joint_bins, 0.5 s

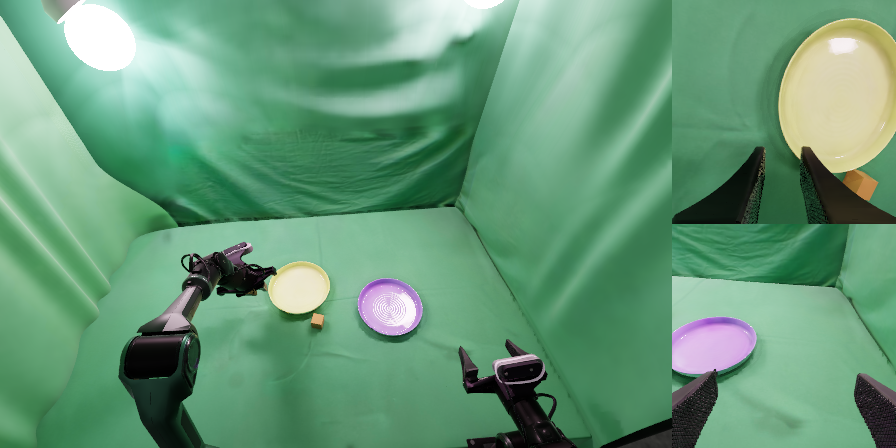R joints 4 -2 1 -3 20 0, 177 -290 160, 95 7 -29, 9 -99 5, 100. L joints 1 105 -73 -22 47 -1, 411 243 90, 24 -28 -93, 15 -94 32, 25. Camera -108 45 879, 69 -3 -72, -5 -100 -1

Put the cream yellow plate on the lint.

128 128 128 128 128 128 255 129 136 119 123 131 129 64
